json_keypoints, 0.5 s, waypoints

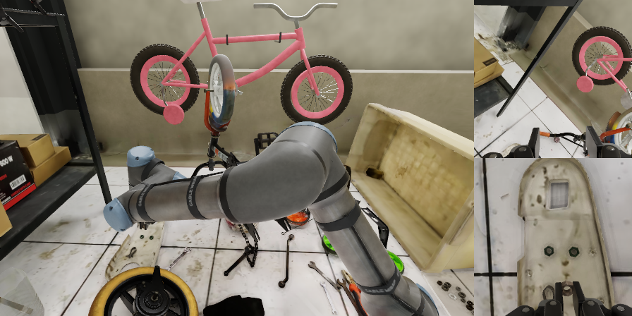R 586 206 98, 17 16 -97, -25 -95 -20, 14. L 444 283 736, 84 4 -55, 38 -76 52, 48. Camera -127 -11 705, 88 -15 -45, -17 -99 0
{"right": {"points": [564.8, 187.1, 214.5, 589.9, 222.2, 101.2, 581.3, 190.1, 94.5]}, "left": {"points": [343.8, 278.2, 801.7, 457.1, 256.7, 754.1, 431.4, 308.8, 718.4]}}

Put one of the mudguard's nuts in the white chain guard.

{"right": {"points": [567.7, 213.9, 170.3, 590.3, 243.7, 55.9, 586.2, 224.5, 51.8]}, "left": {"points": [343.4, 278.9, 802.5, 456.4, 257.1, 754.5, 430.7, 309.2, 718.7]}}
